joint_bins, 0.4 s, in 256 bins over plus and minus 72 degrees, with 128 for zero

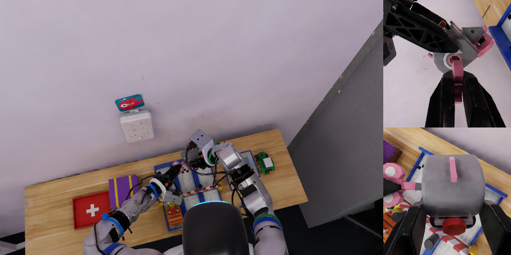R joints -61 -14 23 29 16 73 35, 352 12 144, 23 53 -82, 70 -68 -24, 50. L joints -34 50 -60 8 40 -5 19, 323 70 153, 69 -69 -23, -13 18 -97, 8. Camera -32 31 1159, 44 -1 -90, -5 -100 -1

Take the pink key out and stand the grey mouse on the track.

128 128 128 128 128 128 128 26 135 129 132 113 123 142 118 1
